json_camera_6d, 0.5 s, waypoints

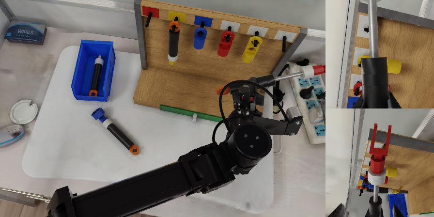R 322 -21 556, -34 -80 48, 22 43 87, 48. L 190 -50 608, 33 -82 48, 21 56 80, 24. Camera 817, 0 -41 -91
{"right": {"position": [0.322, -0.021, 0.556], "rotation": [0.912, -0.408, -0.031, 0.222, 0.431, 0.875], "gripper": 0.048}, "left": {"position": [0.190, -0.050, 0.608], "rotation": [0.920, 0.160, -0.358, 0.215, 0.557, 0.802], "gripper": 0.024}}

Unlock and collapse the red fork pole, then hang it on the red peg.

{"right": {"position": [0.330, -0.029, 0.553], "rotation": [0.944, -0.320, 0.080, 0.099, 0.507, 0.856], "gripper": 0.048}, "left": {"position": [0.200, -0.058, 0.599], "rotation": [0.935, 0.267, -0.234, 0.072, 0.503, 0.861], "gripper": 0.000}}
